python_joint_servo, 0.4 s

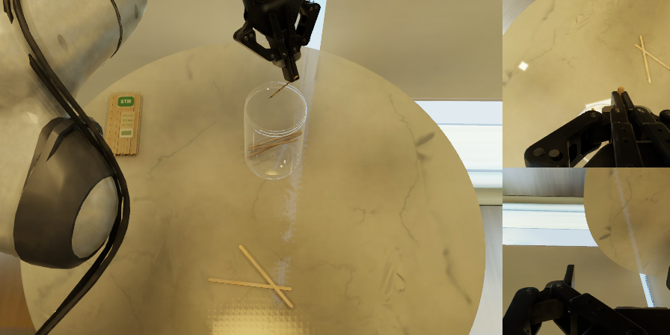R joints -5 -63 -7 -162 -2 126 -10, 342 -362 376, 45 1 -89, -1 100 1, 88. L joints -21 39 -3 -62 -25 82 -55, 551 -55 284, -47 -27 -84, -51 86 1, 4. Camera -3 -2 958, 51 0 -86, 0 -100 0
right.servo_j([-0.080, -1.107, -0.115, -2.820, -0.038, 2.191, -0.172])
right.gripper.move(0.088)
left.servo_j([-0.362, 0.679, -0.049, -1.087, -0.432, 1.427, -0.968])
left.gripper.move(0.004)

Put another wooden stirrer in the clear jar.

left.servo_j([-0.359, 0.735, -0.041, -1.156, -0.427, 1.544, -0.898])
left.gripper.move(0.000)
